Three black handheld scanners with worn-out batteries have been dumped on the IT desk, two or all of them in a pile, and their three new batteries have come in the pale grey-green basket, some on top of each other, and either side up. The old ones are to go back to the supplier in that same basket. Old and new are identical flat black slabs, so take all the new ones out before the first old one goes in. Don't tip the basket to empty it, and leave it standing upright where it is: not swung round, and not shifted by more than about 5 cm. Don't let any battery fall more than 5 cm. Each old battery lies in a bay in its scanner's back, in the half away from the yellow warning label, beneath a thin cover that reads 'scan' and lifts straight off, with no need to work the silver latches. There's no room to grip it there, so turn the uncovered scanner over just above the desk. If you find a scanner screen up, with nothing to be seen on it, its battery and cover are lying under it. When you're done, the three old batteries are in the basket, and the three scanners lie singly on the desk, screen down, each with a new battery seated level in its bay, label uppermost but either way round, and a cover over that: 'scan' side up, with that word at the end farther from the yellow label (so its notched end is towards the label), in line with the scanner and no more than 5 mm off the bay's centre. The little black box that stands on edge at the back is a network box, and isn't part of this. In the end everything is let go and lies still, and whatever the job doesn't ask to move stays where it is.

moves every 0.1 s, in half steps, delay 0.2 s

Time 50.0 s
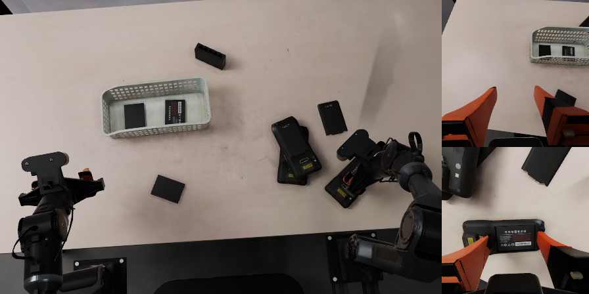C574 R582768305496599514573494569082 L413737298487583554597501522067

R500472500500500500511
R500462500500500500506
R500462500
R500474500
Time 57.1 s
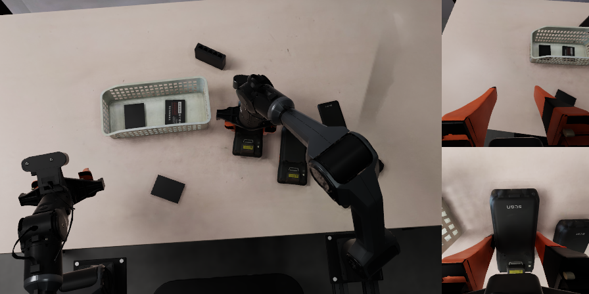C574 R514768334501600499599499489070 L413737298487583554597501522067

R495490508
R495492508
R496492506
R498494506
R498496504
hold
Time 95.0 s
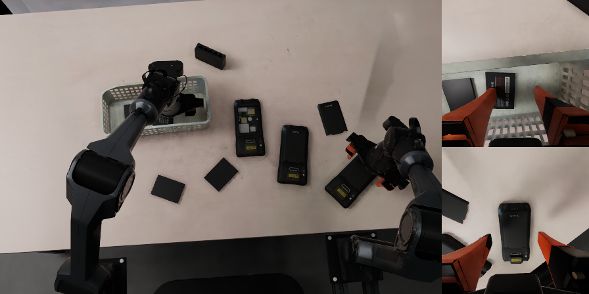C574 R583762307500600500568501427085 L464774348499599514600500506069

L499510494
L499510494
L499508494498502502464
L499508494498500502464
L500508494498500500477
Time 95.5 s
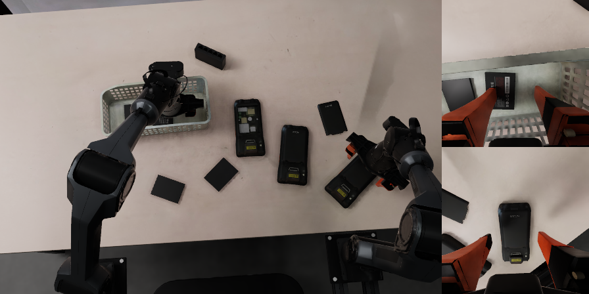C574 R583762307500600500568501427085 L464774348498599514600501505062

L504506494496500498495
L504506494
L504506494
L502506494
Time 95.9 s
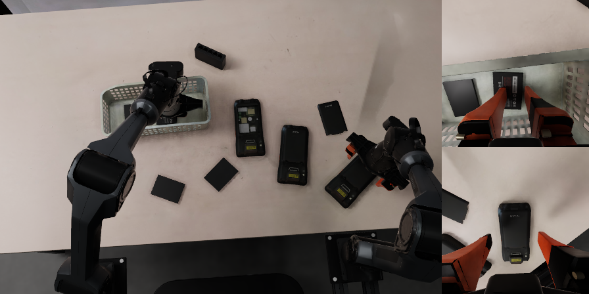C574 R583762307500600500568501427085 L463774348497599514600502504033

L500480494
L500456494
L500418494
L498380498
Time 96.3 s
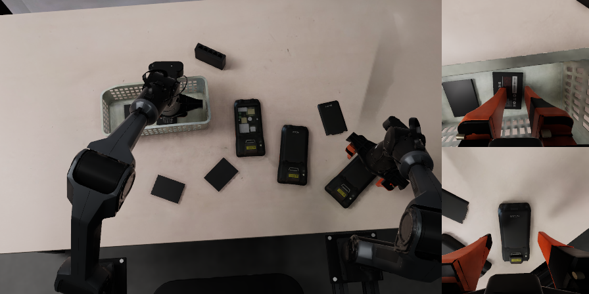C574 R583762307500600500568501427085 L463774347498599512600502504033

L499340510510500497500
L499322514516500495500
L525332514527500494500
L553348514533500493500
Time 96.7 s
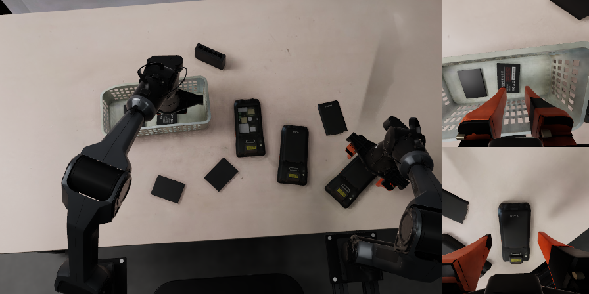C574 R583762307500600500568501427085 L464758346499599511600501504033

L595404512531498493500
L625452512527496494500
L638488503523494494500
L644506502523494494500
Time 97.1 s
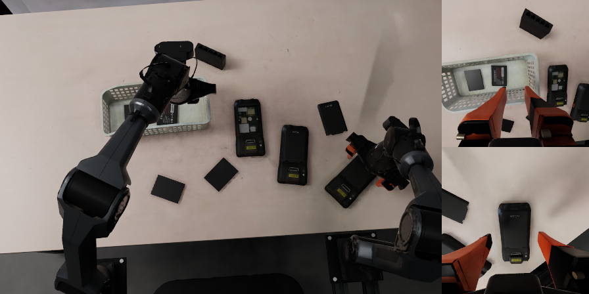C574 R583762307500600500568501427085 L475745346502598520600497503033

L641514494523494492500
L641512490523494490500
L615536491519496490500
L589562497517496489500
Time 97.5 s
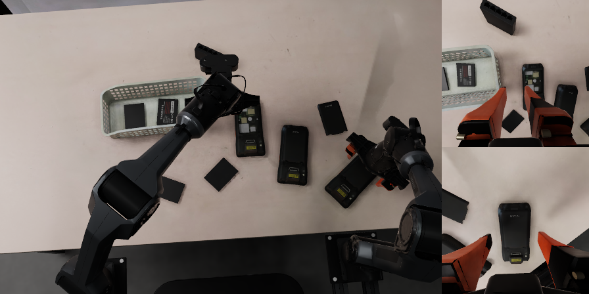C574 R583762307500600500568501427085 L499751342503597526600496504033

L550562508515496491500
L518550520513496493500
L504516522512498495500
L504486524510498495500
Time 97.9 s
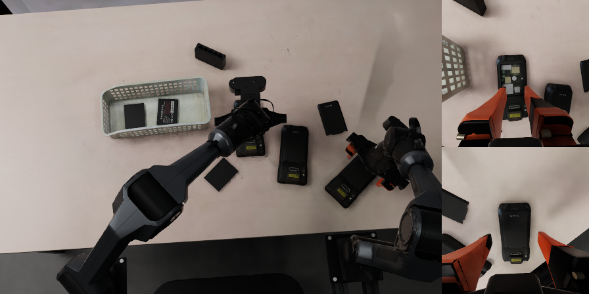C574 R583762307500600500568501427085 L513765338505595530600493505033

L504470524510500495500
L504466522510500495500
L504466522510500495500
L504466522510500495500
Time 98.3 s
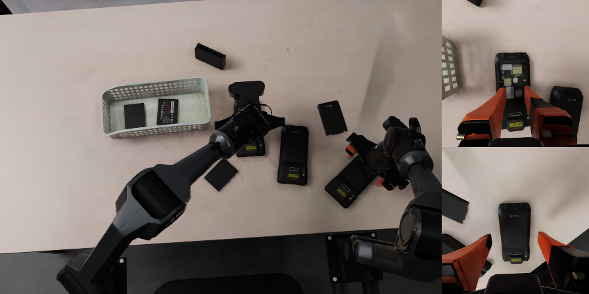C574 R583762307500600500568501427085 L513770338505595530600493506033

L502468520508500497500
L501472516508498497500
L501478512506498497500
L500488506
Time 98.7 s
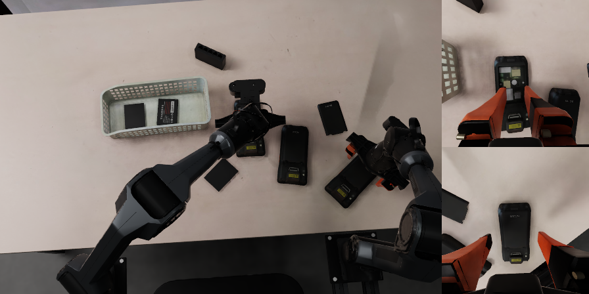C574 R583762307500600500568501427085 L513768340506594533600492505033

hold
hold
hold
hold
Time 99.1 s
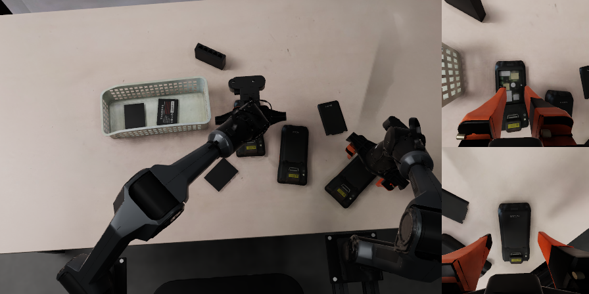C574 R583762307500600500568501427085 L513766341507594535599491506033

L496476498498500500540
L494452498498500500540
L467418507496500504528
L443394513494502505508
L398412522489504509500
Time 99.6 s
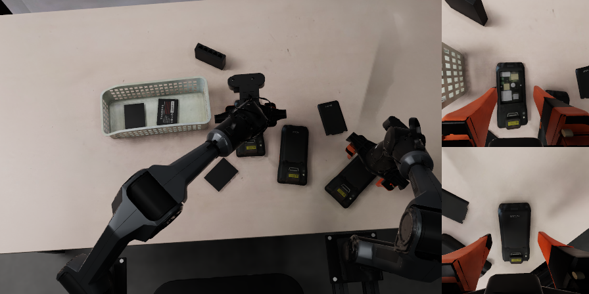C574 R583762307500600500568501427085 L513761341507593535599490506069

L367438527487506513500
L350464524483508513500
L342480513481510512500
L342484499481512510500
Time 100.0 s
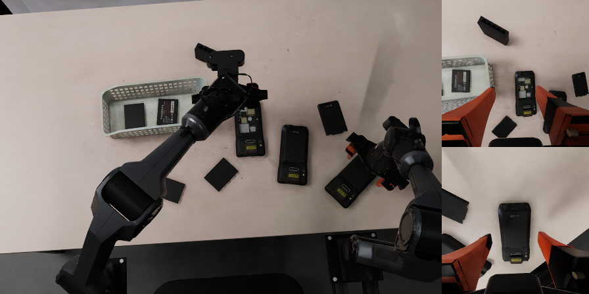C574 R583762307500600500568501427085 L497746347505594533600493506073

L344482489481514508500
L367522483477512506500
L389562481473512506500
L440584479473508506500
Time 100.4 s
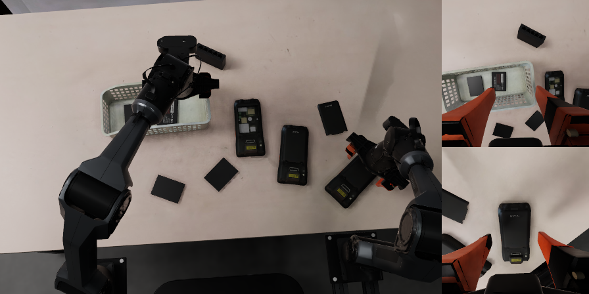C574 R583762307500600500568501427085 L468742350501597525600499501073

L479586484480506504500
L503562492488504501500
L511538493492504499500
L511522493494504498500
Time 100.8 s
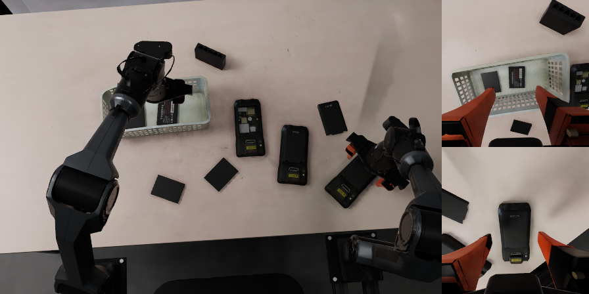C574 R583762307500600500568501427085 L458752348498599515600502499073

L511516493494502498500
L511516493
L511516493
L508512495
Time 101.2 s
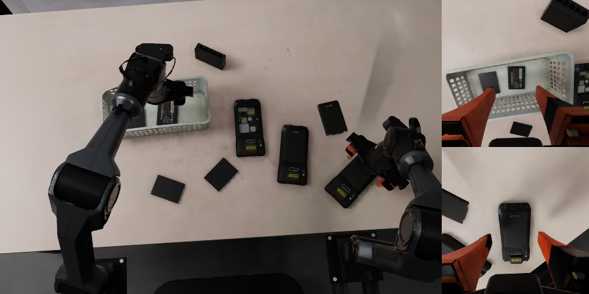C574 R583762307500600500568501427085 L459753348498599514600502499073

L504508496
L502502496
L502500498
hold
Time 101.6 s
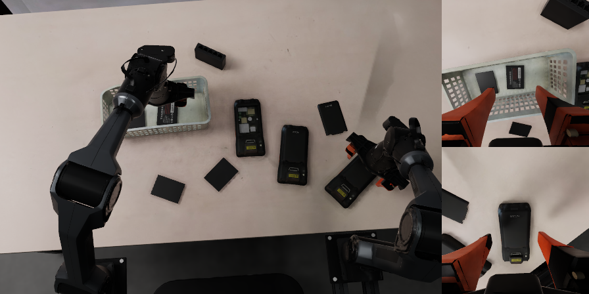C574 R583762307500600500568501427085 L460755348499599512600501499073

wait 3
L498520500
L498540502502500502500
L500568502
L500586504
L500588504
L498584506
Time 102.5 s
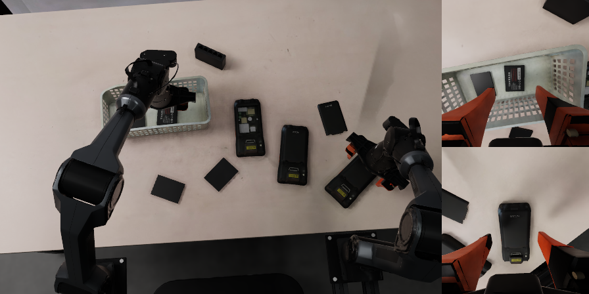C574 R583762307500600500568501427085 L460761347499599512600501498073

L497560508
L497542508
L498520506
L498508504
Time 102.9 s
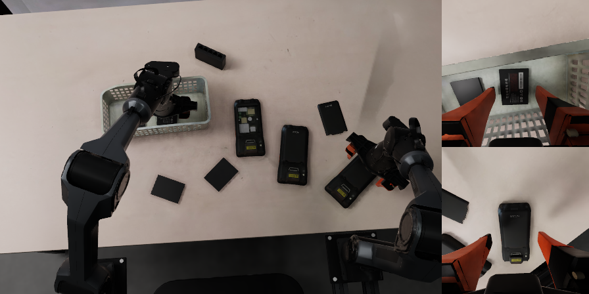C574 R583762307500600500568501427085 L460774347499599511600501498073

L498504504
L496504502
L496504502
L496502502
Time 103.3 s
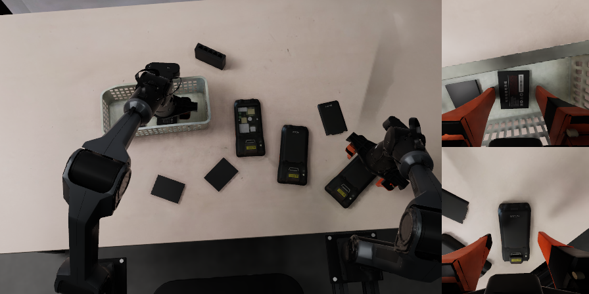C574 R583762307500600500568501427085 L460775347499599512600501498073

hold
hold
hold
hold
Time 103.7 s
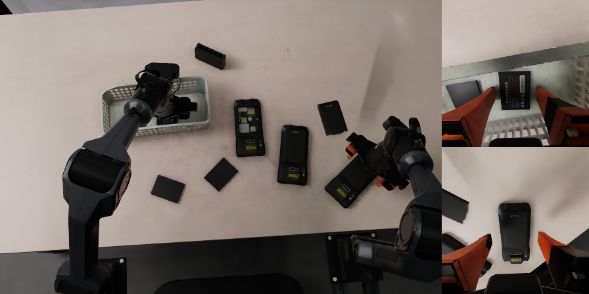C574 R583762307500600500568501427085 L460776347499599513600502498073

L500500500500500500460
L500500500500500500460
L500500500500500500472
L500500500498500500482
L500500500498500500482
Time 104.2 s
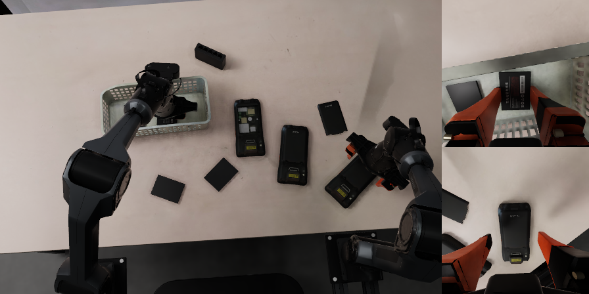C574 R583762307500600500568501427085 L460776347499599513600502498052

L500500500500500500482
L500474498
L498448498
L498410496
L500372500
L502346502506502497490
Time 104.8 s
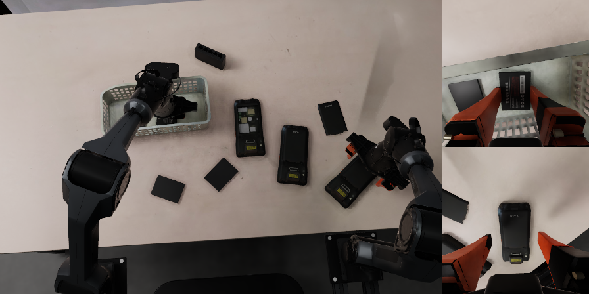C574 R583762307500600500568501427085 L460772347498599512600502498052

L500336500510502495490
L532356503517500493490
L566378505523496492490
L612434505523494492490
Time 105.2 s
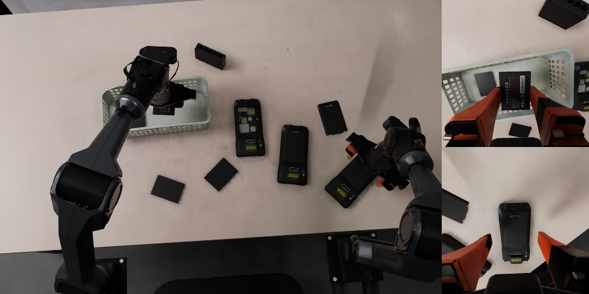C574 R583762307500600500568501427085 L460752348499599515600501498052

L644478502519492494490
L657508493515492493490
L659526489515490491490
L654532479515490489490
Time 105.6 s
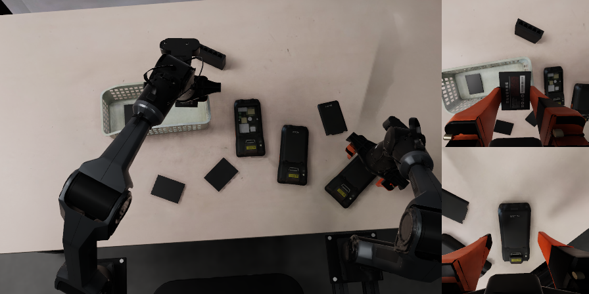C574 R583762307500600500568501427085 L478743348502597525600498500052

L653530474515490487490
L626556476513492487490
L602582480511494489490
L561586493509496493490
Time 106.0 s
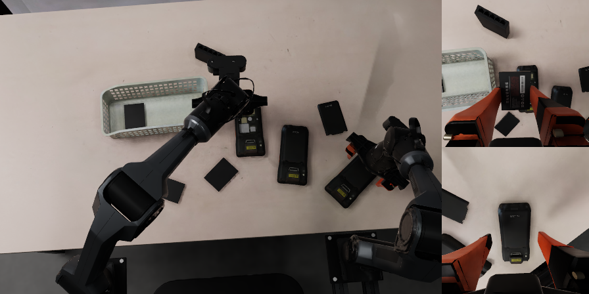C574 R583762307500600500568501427085 L503751342504595530600495504052

L526578502504498496490
L507542509
L503512510
L503494510504500496490
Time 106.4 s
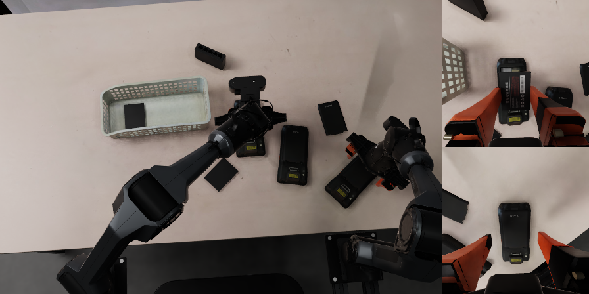C574 R583762307500600500568501427085 L513766339505594532600493505052

L501490508504500496490
L501490508
L501490508
L501488508
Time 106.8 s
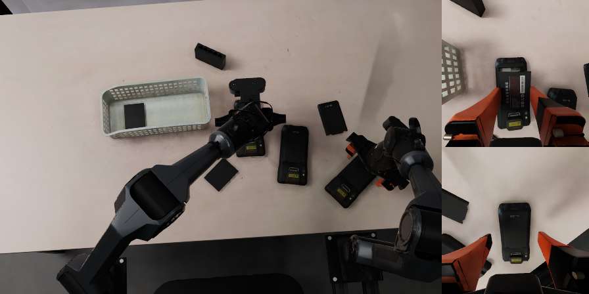C574 R583762307500600500568501427085 L513767339506594533600492505051

L501490506
L500490506
L500492504
L502492502
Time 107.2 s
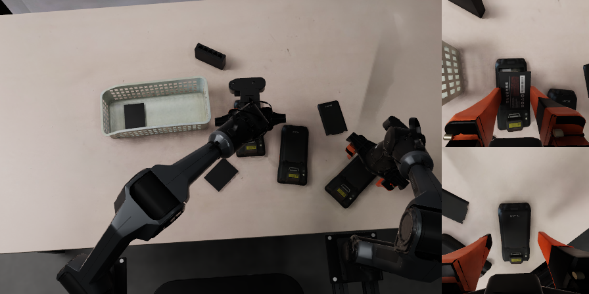C574 R583762307500600500568501427085 L513767340506594533600492505051

L502496500
hold
hold
L498506506
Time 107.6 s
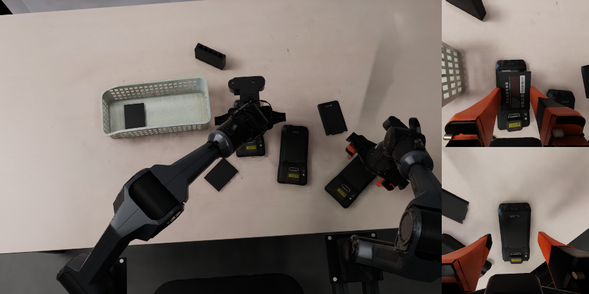C574 R583762307500600500568501427085 L513766340507594534599491505051

L495516512502498500490
L495514512
L495514508
L496516502
L496516498
L496522498
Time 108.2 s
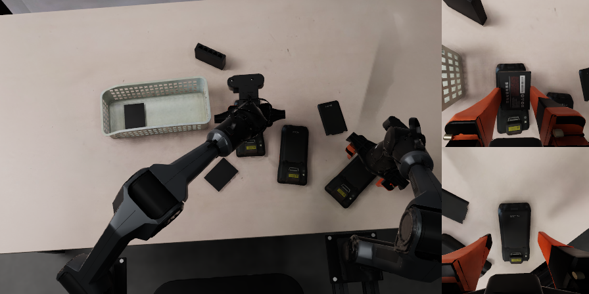C574 R583762307500600500568501427085 L513766342507593536599490506051

L496526498
L498524498
L498524496
L498518498
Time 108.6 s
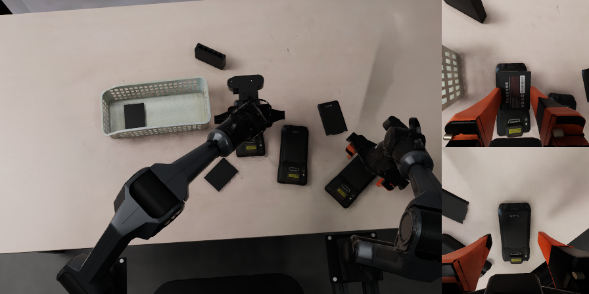C574 R583762307500600500568501427085 L513768342507593536599490506051

L498514496
L498510496
L498508496
L498508496
